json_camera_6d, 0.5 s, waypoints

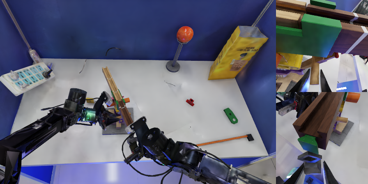R -18 180 676, -57 -1 82, 75 -42 52, 26. L -91 108 775, 85 17 51, 39 45 -80, 13. Camera 853, 8 -54 -84
{"right": {"position": [-0.018, 0.180, 0.676], "rotation": [-0.341, -0.908, -0.244, 0.747, -0.419, 0.516], "gripper": 0.026}, "left": {"position": [-0.091, 0.108, 0.775], "rotation": [0.362, -0.875, -0.321, 0.389, 0.455, -0.801], "gripper": 0.013}}

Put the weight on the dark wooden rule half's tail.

{"right": {"position": [-0.016, 0.178, 0.682], "rotation": [-0.340, -0.907, -0.248, 0.761, -0.420, 0.494], "gripper": 0.015}, "left": {"position": [-0.091, 0.108, 0.775], "rotation": [0.362, -0.876, -0.320, 0.390, 0.454, -0.801], "gripper": 0.000}}
